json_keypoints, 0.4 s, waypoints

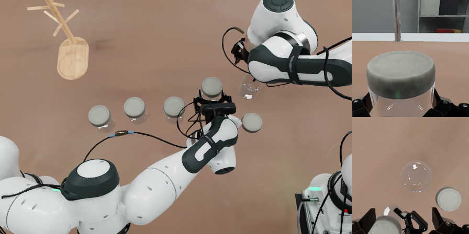R 404 -226 191, 3 -2 -100, -78 -63 -1, 89. L 401 -113 53, 97 5 -24, 5 -100 0, 85. Camera -91 17 1042, 36 1 -93, -1 -100 -1
{"right": {"points": [400.7, -223.3, 310.7, 446.7, -191.9, 191.4, 362.1, -259.9, 190.3]}, "left": {"points": [284.2, -119.1, 81.8, 403.1, -165.7, 52.9, 397.9, -61.2, 52.7]}}

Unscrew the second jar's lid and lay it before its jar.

{"right": {"points": [513.5, -155.1, 346.8, 554.4, -119.7, 226.7, 471.4, -189.8, 226.9]}, "left": {"points": [379.2, -116.4, 128.0, 497.3, -142.2, 99.1, 493.8, -78.0, 99.0]}}
